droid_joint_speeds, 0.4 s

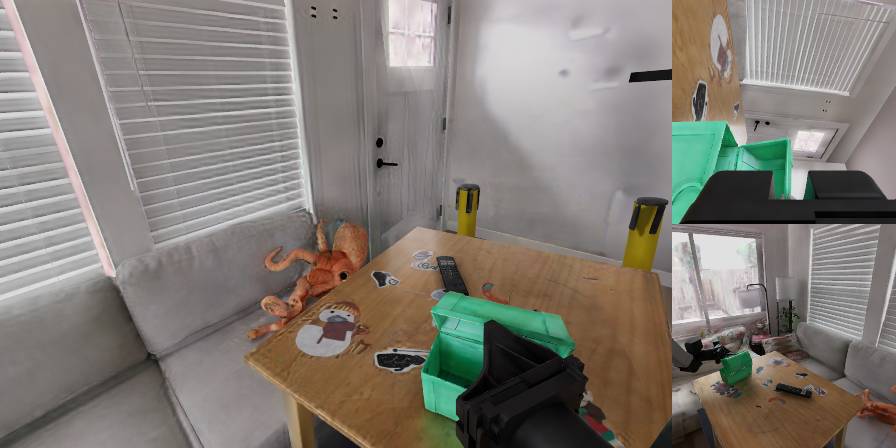R joints 47 138 77 69 71 -105, 451 231 122, 92 -40 5, 0 12 99, 2. Camera 355 521 358, 71 -61 -36, -67 -74 -8

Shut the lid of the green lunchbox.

[0.04, 0.09, 0.07, 0.04, 0.04, -0.02, 1.00]
